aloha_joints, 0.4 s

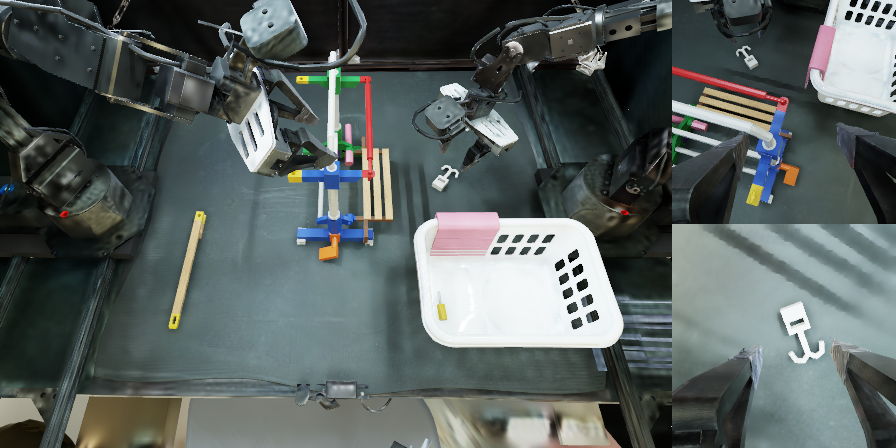R joints -26 -13 46 17 49 -68, 77 -205 85, -14 22 -97, 85 53 0, 45. L joints -23 -8 10 40 54 -59, -70 27 307, 25 -73 -63, -94 -34 2, 59. Camera -399 -5 674, 50 2 -87, 1 -100 -2
[-0.400, -0.141, 0.172, 0.703, 0.934, -1.024, 0.99, -0.457, -0.222, 0.796, 0.293, 0.857, -1.179, 0.75]

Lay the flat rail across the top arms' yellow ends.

[-0.400, -0.141, 0.172, 0.703, 0.934, -1.024, 1.00, -0.502, -0.113, 0.776, 0.327, 0.857, -1.536, 0.76]
